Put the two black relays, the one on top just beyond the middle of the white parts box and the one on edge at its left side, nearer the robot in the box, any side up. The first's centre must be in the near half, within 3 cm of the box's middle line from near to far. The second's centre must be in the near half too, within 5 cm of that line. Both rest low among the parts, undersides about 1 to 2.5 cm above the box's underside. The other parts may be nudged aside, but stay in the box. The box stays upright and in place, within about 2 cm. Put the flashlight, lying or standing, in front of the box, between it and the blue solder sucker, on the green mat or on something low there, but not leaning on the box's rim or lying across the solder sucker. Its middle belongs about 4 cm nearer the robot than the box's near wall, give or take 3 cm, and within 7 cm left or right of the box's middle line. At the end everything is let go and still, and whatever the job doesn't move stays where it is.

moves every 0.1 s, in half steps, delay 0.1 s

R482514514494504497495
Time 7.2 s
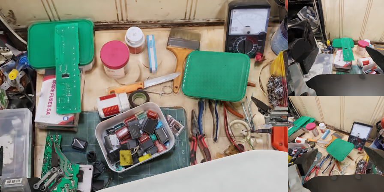C571 R561704326454557568583501555102e609659187 L437702293489525596599499512102e457653137

R462526527490508497495
R439524536490506497488
R437528538488508496491e574514596
R434526540490508497494e624470635
R458524513492500497500
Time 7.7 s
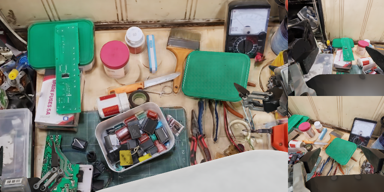C571 R551712336464565567589503545090e617666204 L437702293489525596599499512102e457653137

R460526513490500497491
R458534529487508494491e549502631
R443534537489506494494e540510658
R461520521494502497500
R463522523492504497492
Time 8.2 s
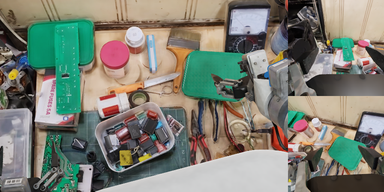C571 R542718341469572562591504541082e631664232 L437702293489525596599499512102e457653137

R456532531489508494492e486532611
R444532541489508494494e475534630
R464518526495504495500
R464518528494504497491
R456530531488508496491e453536581
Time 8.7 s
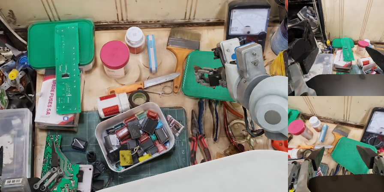C571 R532725347475578558594504535074e626671254 L437702293489525596599499512102e457653137

R446534541488510496494e443536597
R466518530494504497500
R464522526492504497492
R458532531489508494492e437530564
R444536539487510494494e425528577
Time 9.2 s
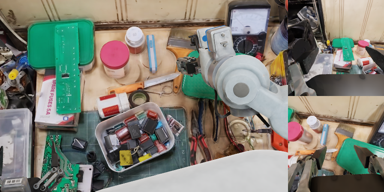C571 R521733355482584551596504527061e613680271 L437702293489525596599499512102e457653137

R470520530495506495500
R468520528494506497491
R460532531489510494491e444504561
R449534534486510496494e438496573
R472520531495506495500
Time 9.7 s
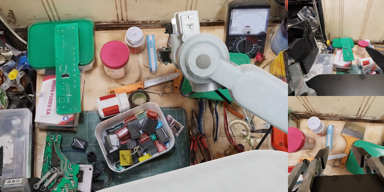C571 R511739361488589544598503520053e600683284 L437702293489525596599499512102e457653137

R477516523494504497491
R477520519492506497491e472484545
R477518519494506497494e477474551
R486512518497504496500
R486510512
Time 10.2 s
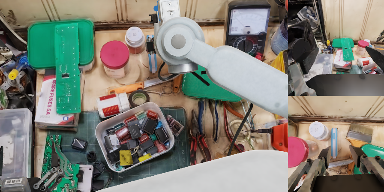C571 R505743367492591540599501515044e591680295 L437702293489525596599499512102e457653137

R487510510498502498500e492476533
R491510509e497468538
R496506512498500498500
R497506508496502498500
R493506507e492474529
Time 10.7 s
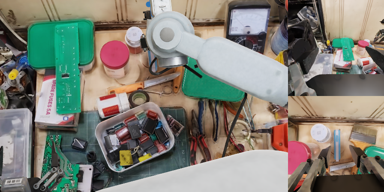C571 R502745369494592538599501514044e589676301 L437702293489525596599499512102e457653137

R489506505e497466536
R501502508
R505502505
R504502501
hold
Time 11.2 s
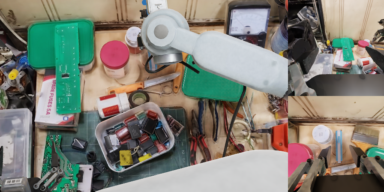C571 R501746370495593538599500514044e588673305 L437702293489525596599499512102e457653137

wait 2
R500526500498504500490
R498544502498504500490
R496550498498504500493
R499542496e493494509
R497534496e494490513
R502518502
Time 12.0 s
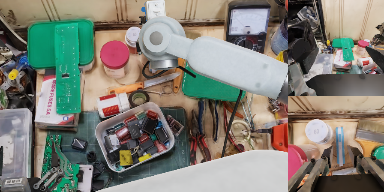C571 R500755369495593537599501511035e586674305 L437702293489525596599499512102e457653137

R504514502
R498512502
R498514500
R498516498e495492507
R498516498e497492510
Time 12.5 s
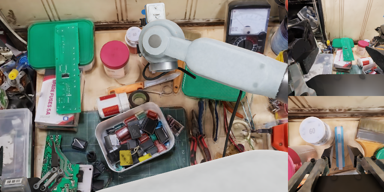C571 R500759370495593537599501511035e585673306 L437702293489525596599499512102e457653137

R502512500
R502512502
R500508500500502498465
R500504498500502498465
R496502498500500500476
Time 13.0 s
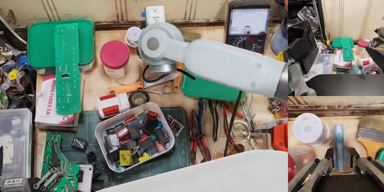C571 R500761370496593537600500510023e585672307 L437702293489525596599499512102e457653137

R498502498500500500479
R498502498500500500479
R498502498500500500479
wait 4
R501476492
R502448486
R499420474502494502490
R499404464502488502490
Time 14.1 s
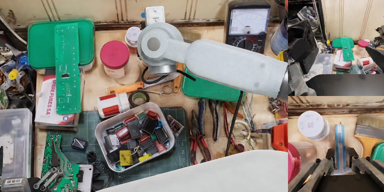C571 R501754366497593536599499510022e588670307 L437702293489525596599499512102e457653137

R499416447502476502490
R497428443504464502490
R500448436502462502490e558446507
R499458431500464502490e549442510
R502472456502476498490
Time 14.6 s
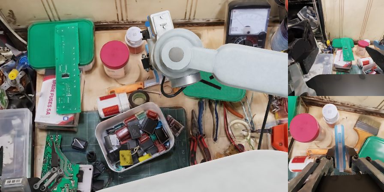C571 R502740352487593535594501534022e599663307 L437702293489525596599499512102e457653137

R499482464502474500490
R499486460502466500490e531456506
R504488452500464500490e533448506
R502490450502462498490
R503494448502462498490
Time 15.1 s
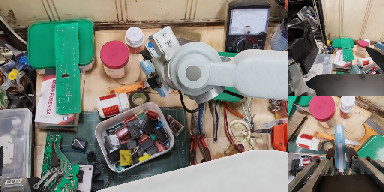C571 R501737341478593530581500559022e607653308 L437702293489525596599499512102e457653137

R499496443500462500490e524458503
R501496444500462500490e521452507
R505494446500462498490
R503496444500462498490
R501496448502462500490
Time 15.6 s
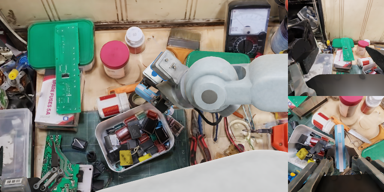C571 R501737326469593521556500583022e612644308 L437702293489525596599499512102e457653137

R503496446502462500490
R505498444500464498490e497442520
R505496444500464498490e491446521
R503496448502462500490
R501496446500462500490
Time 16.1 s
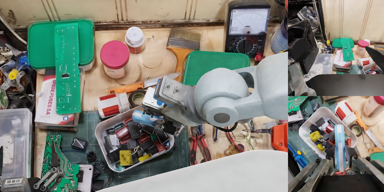C571 R501737312464593510525500597022e612631312 L437702293489525596599499512102e457653137

R503498444500464498490
R501496446500462498490e475458525
R500496441500462500490e468450530
R502498450502462500490
R505500448500462498490
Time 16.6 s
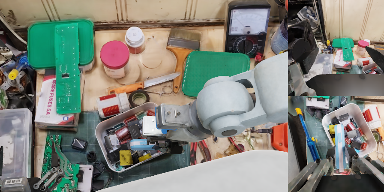C571 R501737298463593497491500600022e607623317 L437702293489525596599499512102e457653137

R502502454500464500490
R499504462500464500490e446454531
R502530468500472500490e435470536
R505556480504478499490
R508554487502488496490
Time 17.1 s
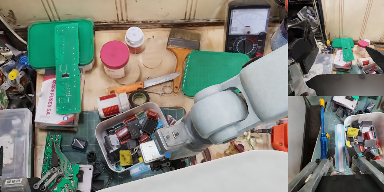C571 R501741287465592486462500592022e596617323 L437702293489525596599499512102e457653137

R503548492
R500544502e468512512
R502542502e466508512
R503534504500498500490
R503528504
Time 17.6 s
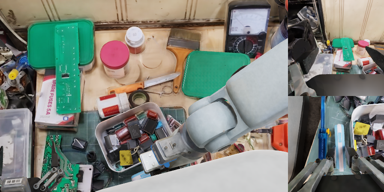C571 R501752285466593484458500591022e587622327 L437702293489525596599499512102e457653137

R503522504
R500514502
R499510504e479496507
R499510504e477494507
R501512506
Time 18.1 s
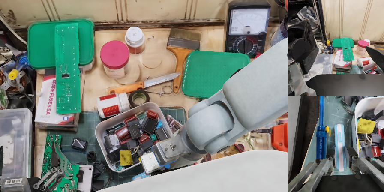C571 R502757284466593484458500591022e584624328 L437702293489525596599499512102e457653137

R499512506
R499512504
R500508502
R499504504
Re492494503
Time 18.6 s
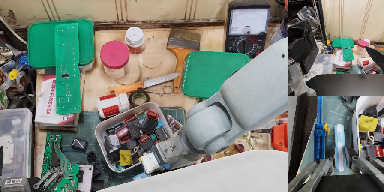C571 R502759285466593484458500591022e582625328 L437702293489525596599499512102e457653137

Re492492503
R501498504
R501498504
R501498504
R499498504
R499498504
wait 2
R500498502500500500514
R500500502500500500512
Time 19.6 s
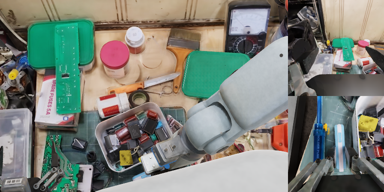C571 R502759285466593484458500591022e581624329 L437702293489525596599499512102e457653137

R500500500500500500510
hold
hold
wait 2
R500476502
R500450502
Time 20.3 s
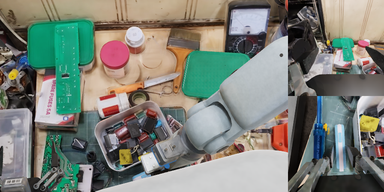C571 R502759285466593484458500591032e582623329 L437702293489525596599499512102e457653137

R495422507
R490406513
R479440538502502496508
R470480559505506491508
R470500563507506491506
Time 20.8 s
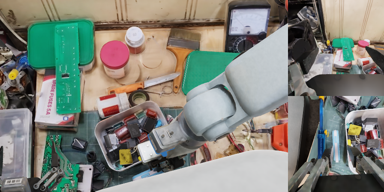C571 R500744290469594485459501591036e584611328 L437702293489525596599499512102e457653137

R469504567507506491508e442478513
R471508565505506491507e434474512
R473510565505504491505
R484508542503502494500
R486510532502502496506
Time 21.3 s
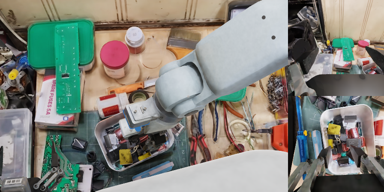C571 R494746304476597490464500593045e571607330 L437702293489525596599499512102e457653137

R488512529502502496506e453484504
R488512527502502496500e449480503
R495510526
R495510522502502496500
R494508513
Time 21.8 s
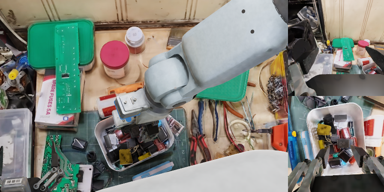C571 R491748310479597493465500594051e563605331 L437702293489525596599499512102e457653137

R495508509
R495506509500502498500e478494499
R493506511e476492499
R496506514
R499504510
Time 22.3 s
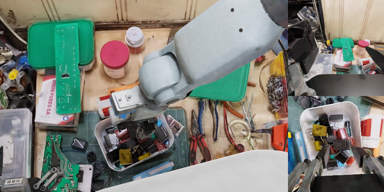C571 R490750312480598493466500594051e559605331 L437702293489525596599499512102e457653137

hold
hold
hold
R499512496500498500500
R497522494500496500500
R499524492498494500500
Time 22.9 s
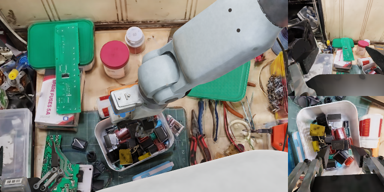C571 R489751313480598493465499594051e558606331 L437702293489525596599499512102e457653137

R501520494
R500516498
R500514500
R500514502
R502514502
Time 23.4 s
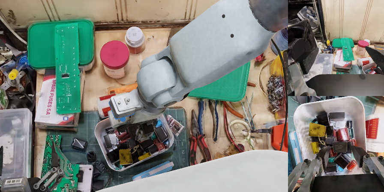C571 R489755312481598492463500593051e556609332 L437702293489525596599499512102e457653137

R502514500
R500510500
R500504500502500500460
R500502502502500500460e508508501
R500500498500500498460
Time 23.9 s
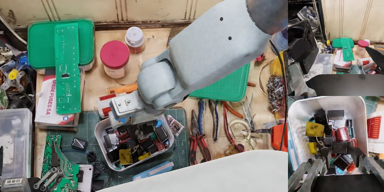C571 R489758312480598493463499593034e556611332 L437702293489525596599499512102e457653137

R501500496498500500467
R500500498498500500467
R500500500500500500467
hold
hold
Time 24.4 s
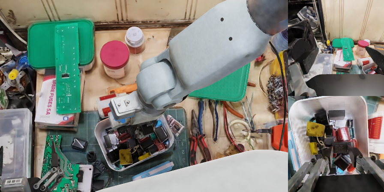C571 R489758312481598493463500593034e556611332 L437702293489525596599499512102e457653137

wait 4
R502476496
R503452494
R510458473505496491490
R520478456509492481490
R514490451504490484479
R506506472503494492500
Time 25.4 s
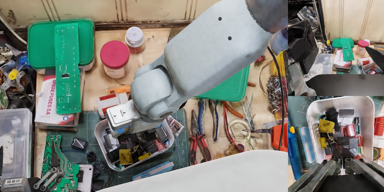C571 R493751305491599496460500592000e554606331 L437702293489525596599499512102e457653137

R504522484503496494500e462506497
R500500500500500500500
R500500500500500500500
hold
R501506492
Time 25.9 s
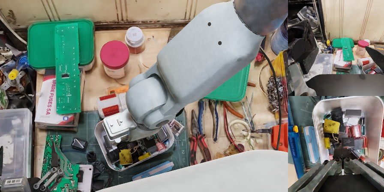C571 R493752303492600497459500591000e549606331 L437702293489525596599499512102e457653137

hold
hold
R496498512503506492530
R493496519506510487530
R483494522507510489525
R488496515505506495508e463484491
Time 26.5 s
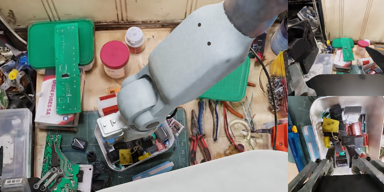C571 R493752305499600499463501593025e546607330 L437702293489525596599499512102e457653137

R491500511502502500522e469480492
R495500520502500500521
R497500520502500500515
R494500517502500500505
R494500515
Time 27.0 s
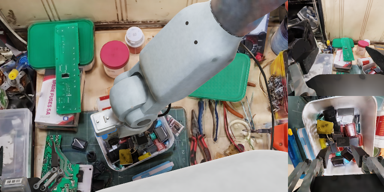C571 R492752307500600500465500594050e541604329 L437702293489525596599499512102e457653137

R494500513
R497500510
R499500506
R499498504
R499498504e492492497
hold
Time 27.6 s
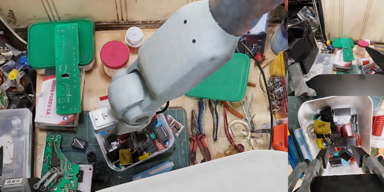C571 R491752309500600500465500594050e540604329 L437702293489525596599499512102e457653137

hold
hold
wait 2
R500512500500500500495
R500520500500500500495
R500524500
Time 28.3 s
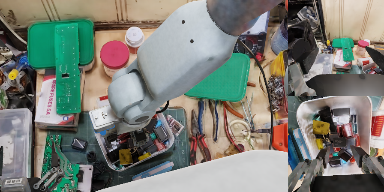C571 R491754309500600500465500594047e539604329 L437702293489525596599499512102e457653137

R500518502
R500514502
R500514500
R500514500
R500514500
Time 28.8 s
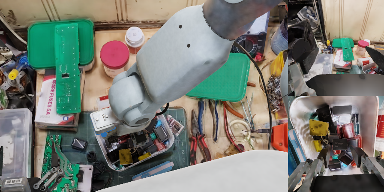C571 R491757309500600500465500594046e538607329 L437702293489525596599499512102e457653137

R500514500
R498508500500500500460
R500504500500500500460
R500502500500500500465
R500502500500500500467
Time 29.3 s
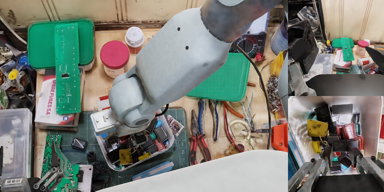C571 R491759309501600500465500594035e540608329 L437702293489525596599499512102e457653137

R500502500500500500467
R500502500500500500467
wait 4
R500486498497498506490
R501472496494498511490
R507472489491496519490
R513480479489494525490
R522490469486494526490e601512511
R522496467486494528490e608524508
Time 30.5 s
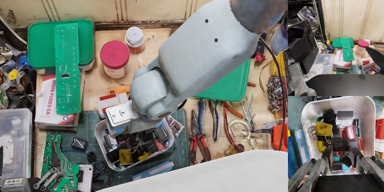C571 R491755307484599494461499592035e549606331 L437702293489525596599499512102e457653137

R514500472490498517490
R511508479493498511490
R502512484494498515490
R514516488492500513490e547530498
R509512491494498511490e541526497
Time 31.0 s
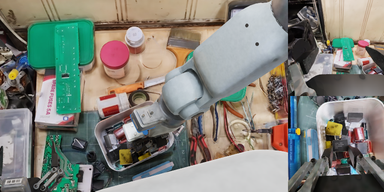C571 R494756302469594486458500591035e564610331 L437702293489525596599499512102e457653137

R502506496497500508490
R500508498
R502510500
R502512500
R500512500
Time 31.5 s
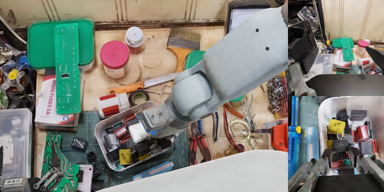C571 R494758301465592484458500591035e569614331 L437702293489525596599499512102e457653137

R500508500
hold
hold
hold
R500502500500500498514
R500502500500500498510
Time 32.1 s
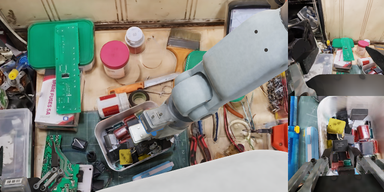C571 R494759301464592484458500591035e569615331 L437702293489525596599499512102e457653137

R502502500500500500508
hold
hold
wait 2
R500478500
R500456500
